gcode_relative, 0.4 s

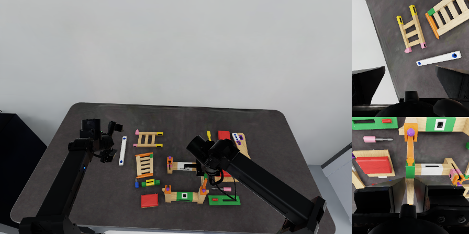R 265 -72 203, 27 0 -96, -1 100 -1, 12. L 395 300 195, 62 -22 -75, -70 27 -66, 86. Camera -55 41 886, 66 1 -75, 4 -100 2

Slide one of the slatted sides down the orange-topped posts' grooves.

T1 G91 G1 X-0.9 Y0.3 Z-9.1 A0.0 B0.0 C0.0 S0.0
T2 G91 G1 X0.0 Y0.0 Z0.0 A0.0 B0.0 C0.0 S87.8
